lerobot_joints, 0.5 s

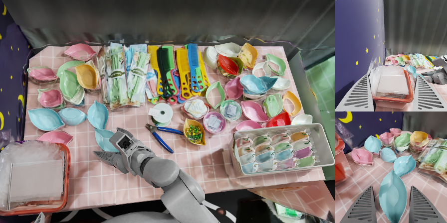R joints -37 -10 -32 -99 3 -58 17, 573 70 27, 52 48 -71, 68 -73 0, 96. L joints 123 -18 -9 -167 4 25 -21, 348 270 252, 92 0 -38, 0 -100 1, 119. Camera 314 -5 941, 36 -14 -92, -12 -99 10
{"right_j1.pos": -37.1, "right_j2.pos": -10.0, "right_j3.pos": -31.9, "right_j4.pos": -98.9, "right_j5.pos": 3.1, "right_j6.pos": -58.3, "right_j7.pos": 17.4, "right_grip.pos": 80, "left_j1.pos": 122.6, "left_j2.pos": -17.8, "left_j3.pos": -9.0, "left_j4.pos": -167.4, "left_j5.pos": 4.0, "left_j6.pos": 25.4, "left_j7.pos": -20.6, "left_grip.pos": 99}

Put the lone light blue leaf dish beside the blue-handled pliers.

{"right_j1.pos": -36.8, "right_j2.pos": -9.7, "right_j3.pos": -32.0, "right_j4.pos": -97.9, "right_j5.pos": 3.1, "right_j6.pos": -57.7, "right_j7.pos": 17.2, "right_grip.pos": 51, "left_j1.pos": 122.6, "left_j2.pos": -17.8, "left_j3.pos": -9.0, "left_j4.pos": -167.4, "left_j5.pos": 4.0, "left_j6.pos": 25.4, "left_j7.pos": -20.6, "left_grip.pos": 99}
